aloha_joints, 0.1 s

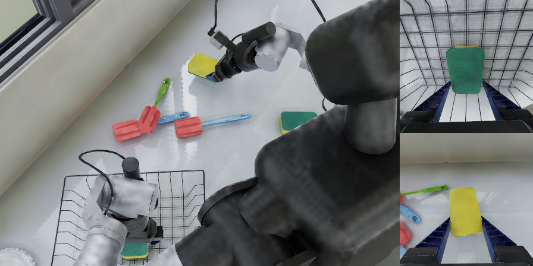R joints -48 -29 33 -71 -37 48 -81, 584 -106 63, 63 31 -71, 44 -90 0, 66. L joints -5 72 -25 -123 55 80 76, 220 357 30, 1 6 -100, -48 -88 -5, 81. Camera -130 373 1070, 45 -27 -85, -52 -86 0
[-0.093, 1.263, -0.431, -2.141, 0.964, 1.404, 1.325, 0.78, -0.836, -0.501, 0.582, -1.241, -0.654, 0.839, -1.412, 0.64]

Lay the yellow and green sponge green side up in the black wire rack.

[-0.100, 1.329, -0.344, -2.213, 1.085, 1.450, 1.297, 0.78, -0.773, -0.534, 0.546, -1.423, -0.715, 0.922, -1.339, 0.29]
